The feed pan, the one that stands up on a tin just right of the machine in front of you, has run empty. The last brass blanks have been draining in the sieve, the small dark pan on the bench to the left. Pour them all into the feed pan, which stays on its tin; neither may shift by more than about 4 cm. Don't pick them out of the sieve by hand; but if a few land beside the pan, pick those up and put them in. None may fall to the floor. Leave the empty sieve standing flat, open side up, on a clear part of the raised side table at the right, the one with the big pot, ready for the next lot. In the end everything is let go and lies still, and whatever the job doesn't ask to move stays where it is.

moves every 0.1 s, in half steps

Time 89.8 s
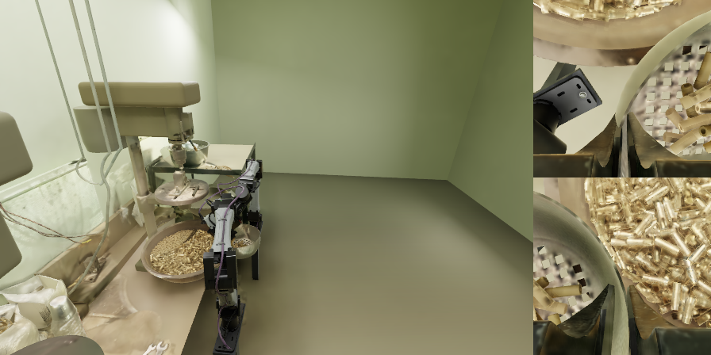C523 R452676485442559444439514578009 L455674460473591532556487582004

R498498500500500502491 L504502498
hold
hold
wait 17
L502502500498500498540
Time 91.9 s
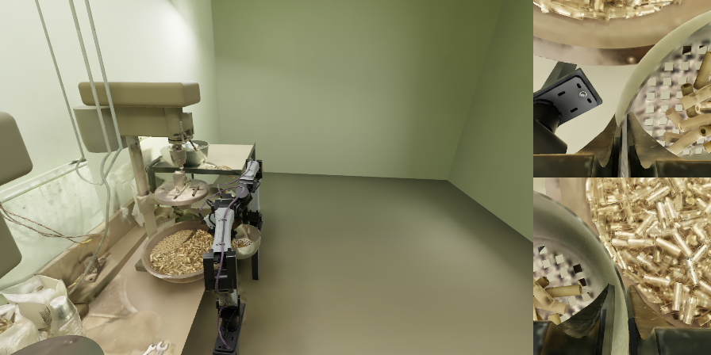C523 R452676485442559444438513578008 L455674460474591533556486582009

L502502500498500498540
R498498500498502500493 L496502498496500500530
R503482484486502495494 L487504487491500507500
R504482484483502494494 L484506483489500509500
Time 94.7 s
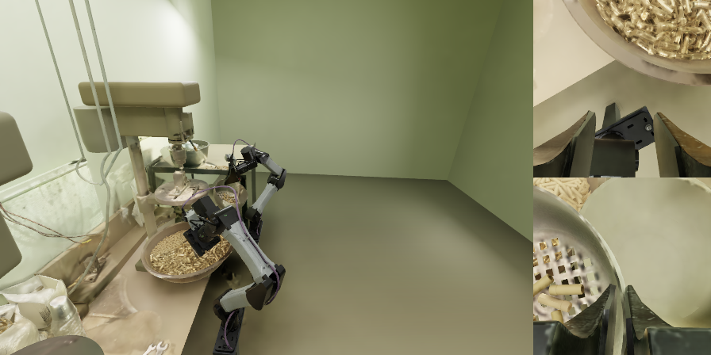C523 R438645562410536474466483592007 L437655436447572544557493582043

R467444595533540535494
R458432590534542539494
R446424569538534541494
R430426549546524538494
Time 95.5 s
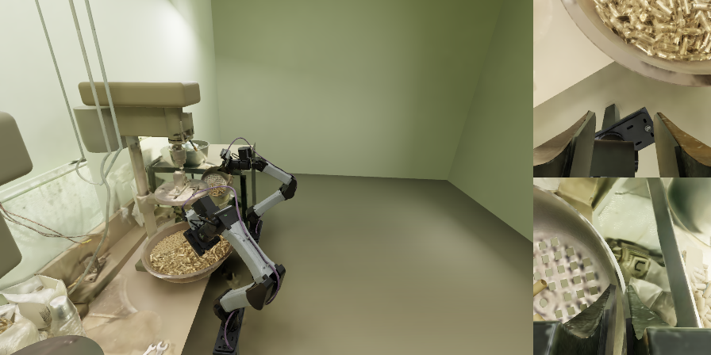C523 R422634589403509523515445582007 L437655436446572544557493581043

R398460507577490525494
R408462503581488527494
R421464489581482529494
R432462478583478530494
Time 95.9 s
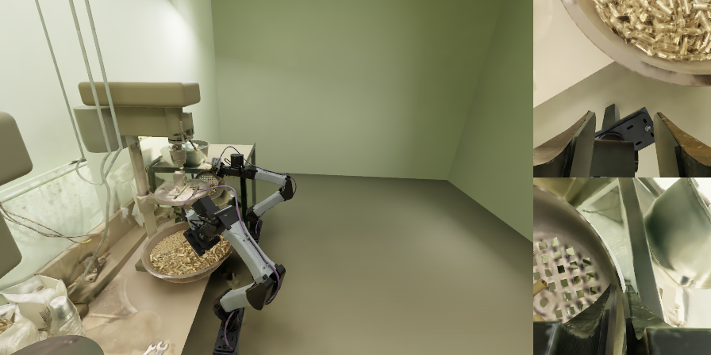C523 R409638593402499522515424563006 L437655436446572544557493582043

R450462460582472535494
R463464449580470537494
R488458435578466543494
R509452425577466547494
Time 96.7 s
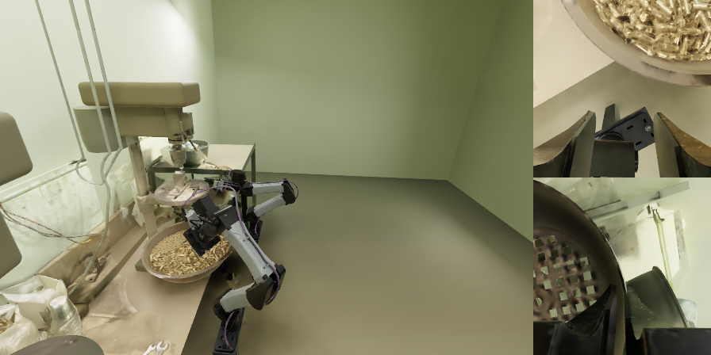C523 R404644579404474486522405523006 L437655436446572544557493582043

R568442409572474562495
R572440415568478562495
R572442427562484559495
R567450438555488553495
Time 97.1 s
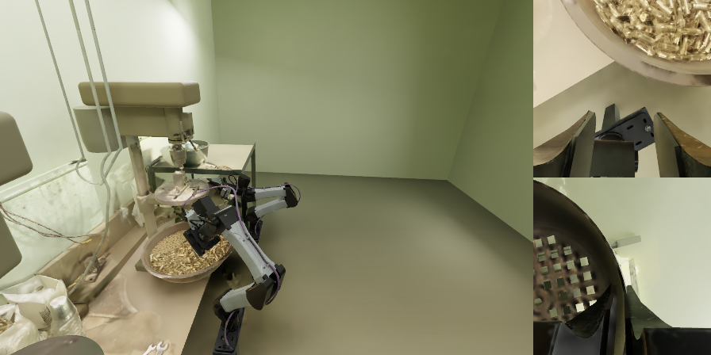C523 R412639569414460468539408508006 L437655436446572544557493582043

R548462453544494542495
R531474467535498531495
R516488476528502520495
R508498481525504512495
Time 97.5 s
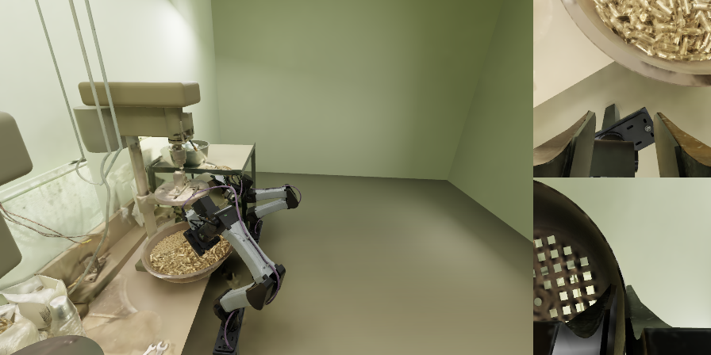C523 R417633565422452461552414502006 L437655436446572544557493582043

R501508484523504506495
R497514484520504504495
R497514486518504502495
R497510492514504503495
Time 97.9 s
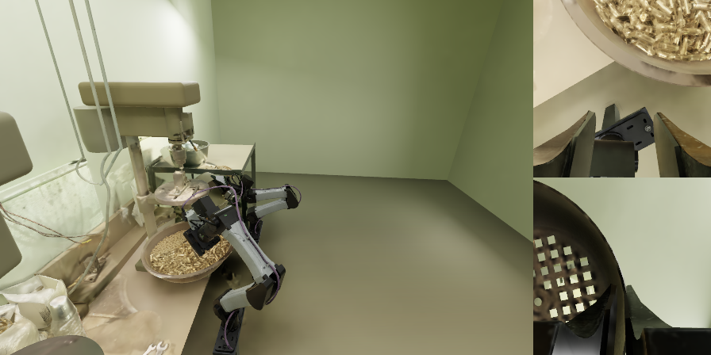C523 R418633563423452458554416498006 L437655436446572544557493582043

R498506496510506501495
R496504500506506501495
R496504502
R494506505
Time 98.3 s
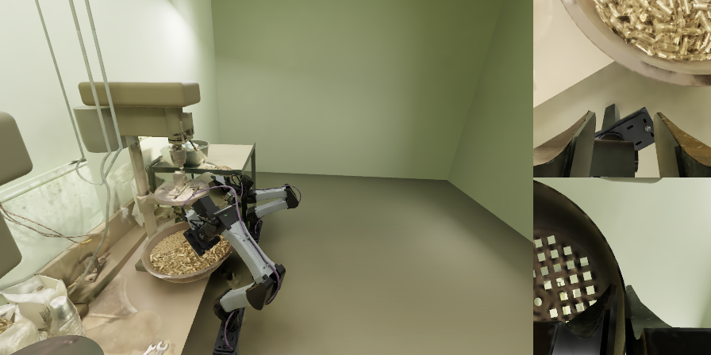C523 R418633563424452457556417493006 L437655436446572544557493582043

R495504507
R497504506
R497502506
R496502504
R496502504
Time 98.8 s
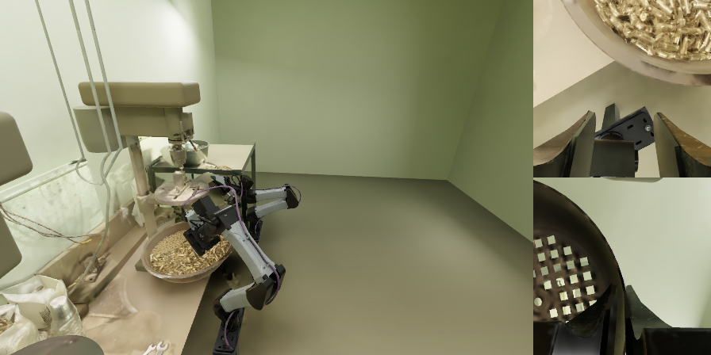C523 R418633563423452457556417493006 L437655436447572544557493582043

R496502504
R498502502
hold
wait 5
R495496513493502495495
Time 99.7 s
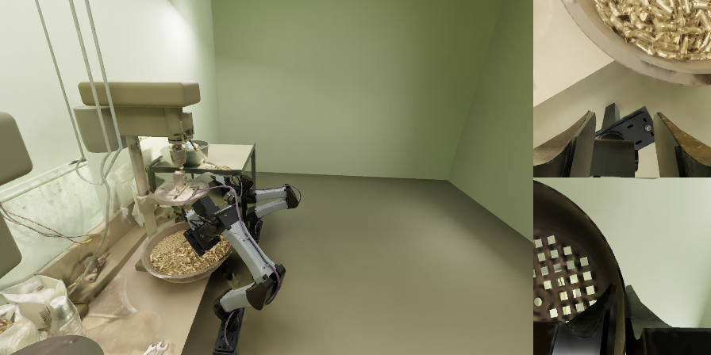C523 R418633563423452458556417493006 L437655436447572544557493582043

R492490525489506493495
R490476545479512490495
R490460563471518491495
R495440581463522489495
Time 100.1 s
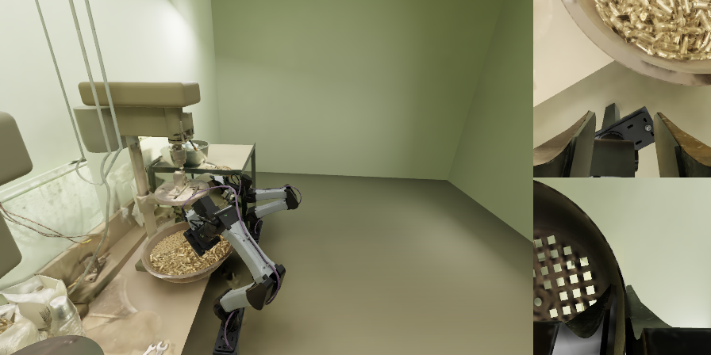C523 R415634570417455468548412498006 L437655436447572544557493582043

R499428593457526492495
R503428602449528491495
R502434606443528489495
R504442612437530488495
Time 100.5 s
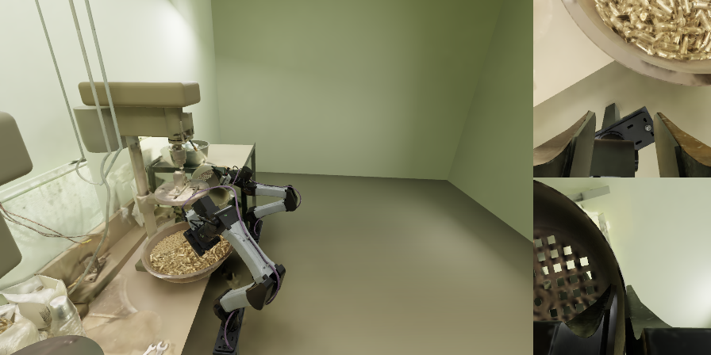C523 R415625587411455493544411510006 L437655436447572544557493582043

R509446616431532488495
R517452619427534491495
R523454618425534495495
R529458618426536499495
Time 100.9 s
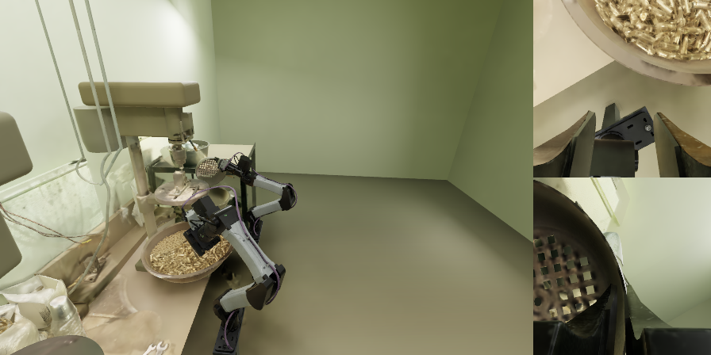C523 R417619607411464526543415530006 L437655436447572544557493582043

R531462616424536503495
R534468609424536507495
R540470607425536511495
R544476602427538517495
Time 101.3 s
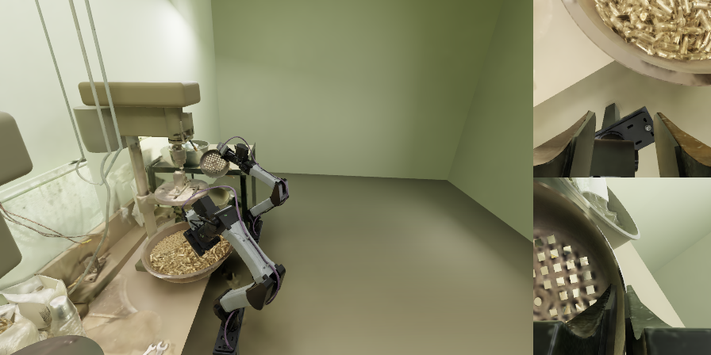C523 R423615626420479557552428546006 L437655436447572544557493582043

R547478600428538521495
R549486596428540525495
R551492594428540527495
R554498589433542530495
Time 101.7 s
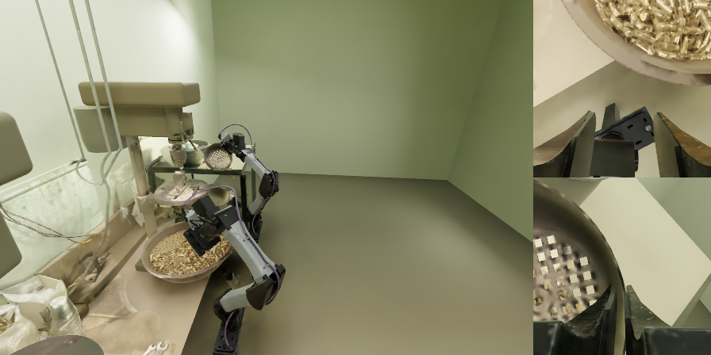C523 R429614643436496577566446553006 L437655436447572544557493582043

R554502587435544534495
R554516585437546536495
R554526585437548538495
R556536583440550542495
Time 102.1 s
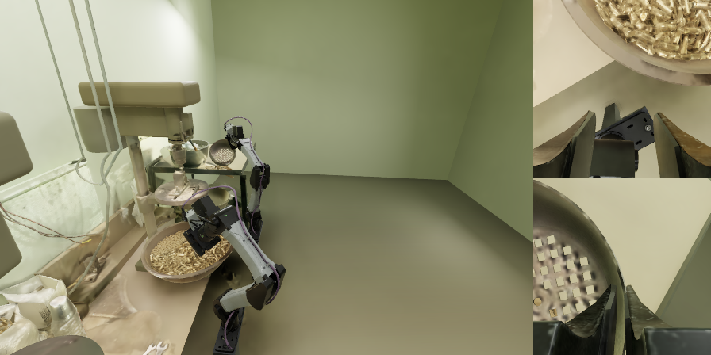C523 R438616659457515589583469546006 L437655436447572544557493582043

R556540583442552544495
R553548577446552545495
R549552574450552545495
R542560568454550544495
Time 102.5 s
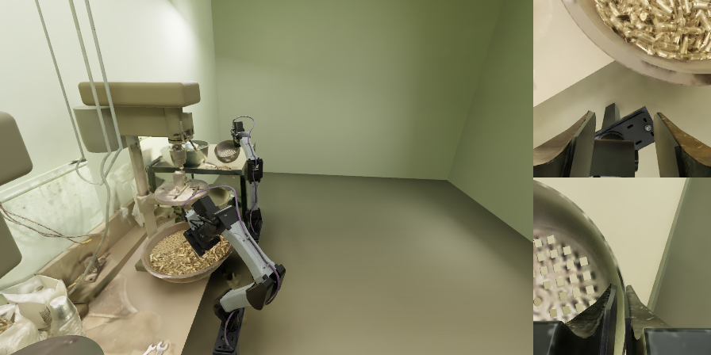C523 R448624676481536591597494523006 L437655436447572544557493582043

R538564565458550544495
R532566559463548540495
R527568554465546537495
R522564546471540535495
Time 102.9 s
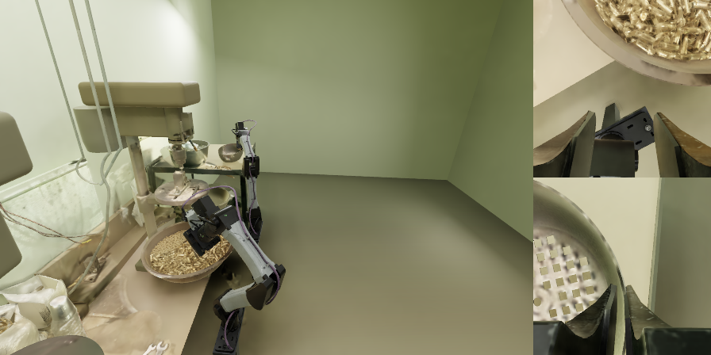C523 R453635688495551586600509501006 L437655436447572544557493582043

R520562540475538530495
R515552527478532526495
R510542521484528524495
R505534510488520519495
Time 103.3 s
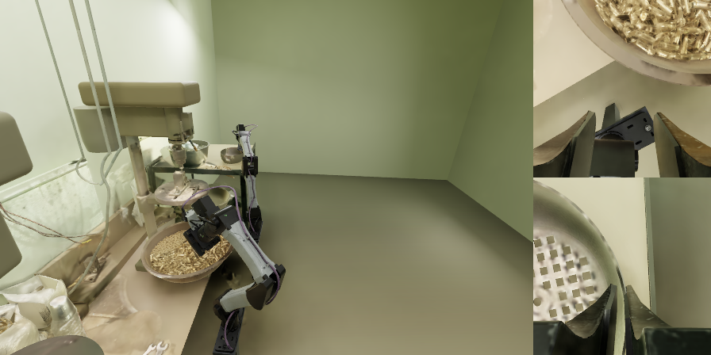C523 R455644693502559581598515487006 L437655436447572544557493582043

R504528502490514517495
R502530500491510515495
R502538502489510515495
R500538500489508513495
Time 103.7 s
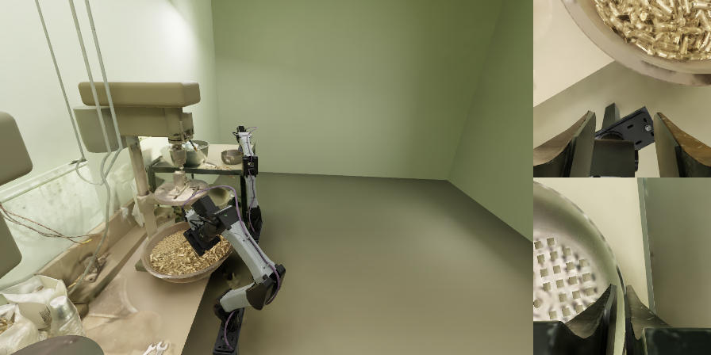C523 R456647694504562579597516483006 L437655436447572544557493582043

R498528498493506513495
R498532498491506513495
R498536498489506513495
R498536500489504511495
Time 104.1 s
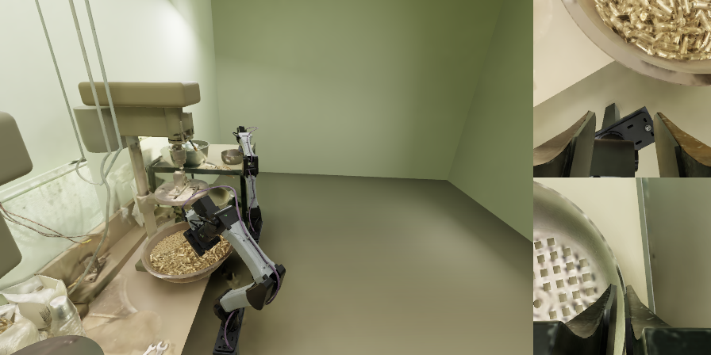C523 R456647694503561579597517483006 L437655436447572544557493582043

R498536500489504511495
R498536500489504511495
R498536500487504511495
R496536500487504511495
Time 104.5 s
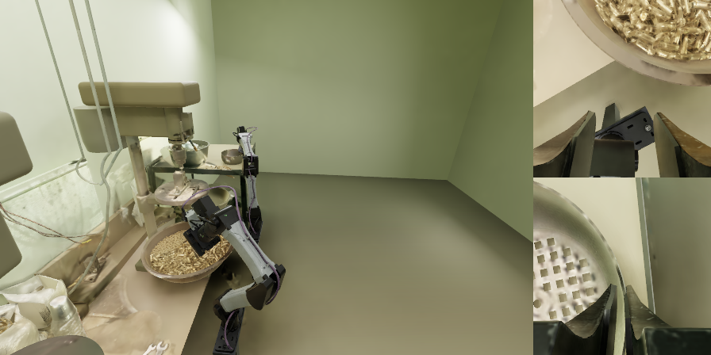C523 R456647694503560580597518482006 L437655436447572544557493582043

R496536500487504511495
R498536500487504509495
R496534498488502505495
R494532499488500503495
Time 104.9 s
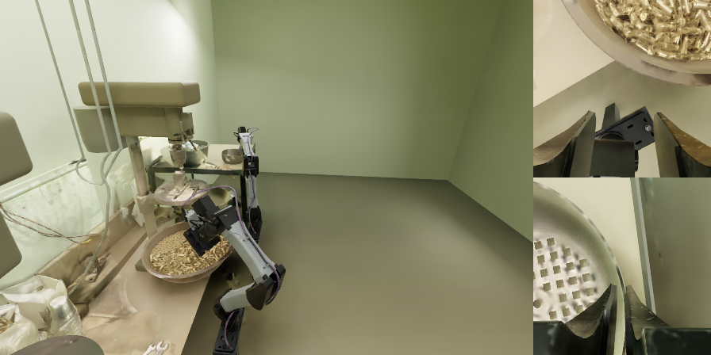C523 R456648694503561579596521480006 L437655436447572544557493582043

R494532499488498501495
R494532499488498501540
R494532499488498501540
R496532496490498497531
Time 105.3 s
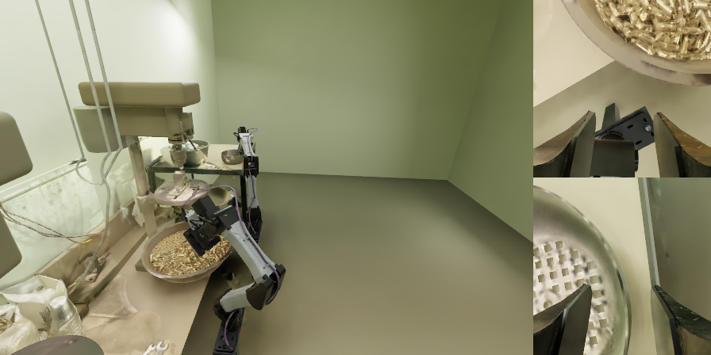C523 R455648695501560580595525480044 L437655436447572544557493582043

R501530492487498495500
R503530490487498493500
R505530486485498493500
R505530486485500493500
R503510472491500493500
R504490457497502490500
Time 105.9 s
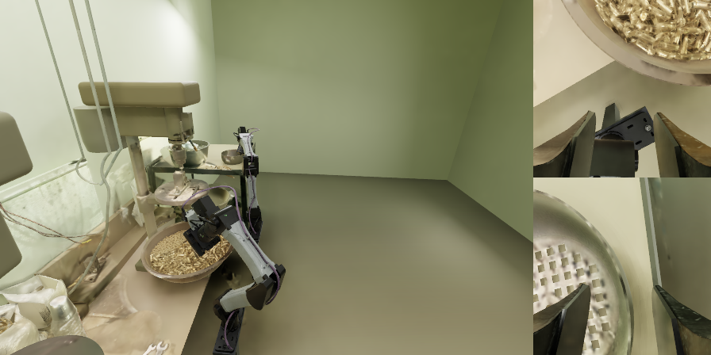C523 R455648696501560580595525481045 L437655436447572544557493582043

R502460438507504489500
R507428419517506486500
R506396411525508488500
R510364417537510489500
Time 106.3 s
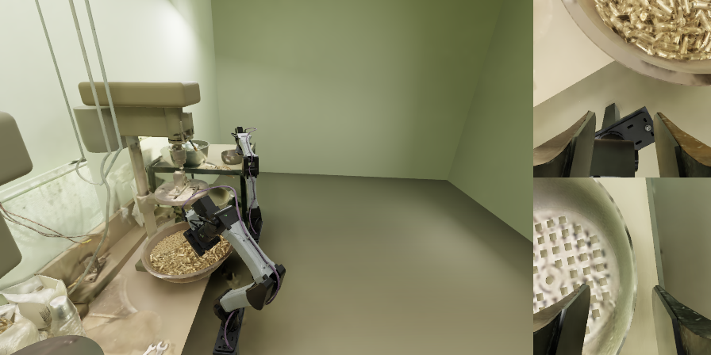C523 R453647689503560580596521481045 L437655436447572544557493582043

R518354434545512490500
R523354442545512492500
R524380458538512494500
R523402472532510497500
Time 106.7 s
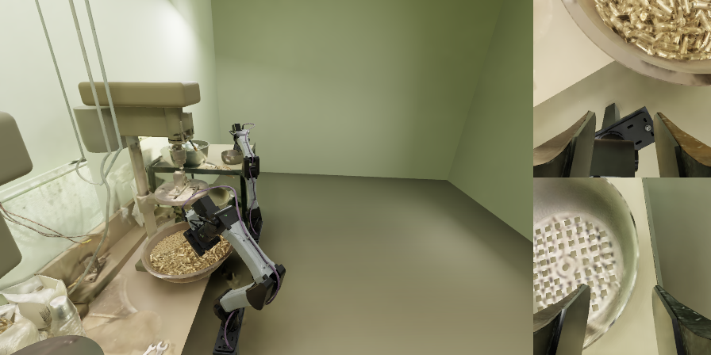C523 R453636683507551586596519480045 L437655436447572544557493582043

R522416478528508497500
R520420478526506500500
R518420478526504500500
R516420476526504502500
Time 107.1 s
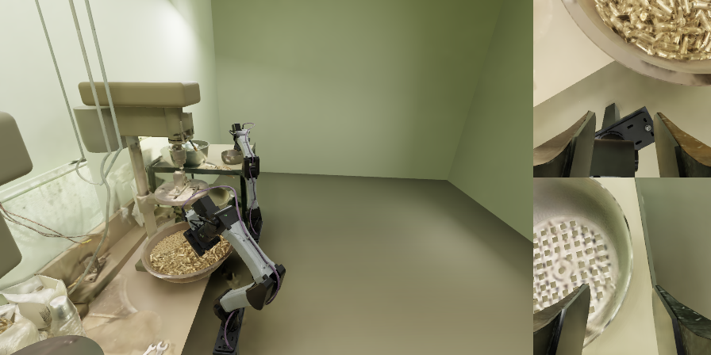C523 R454635682510550586596518479045 L437655436447572544557493582043

R512426479524502502500
R509440487520502502500
R504464496512500501500
R501494506
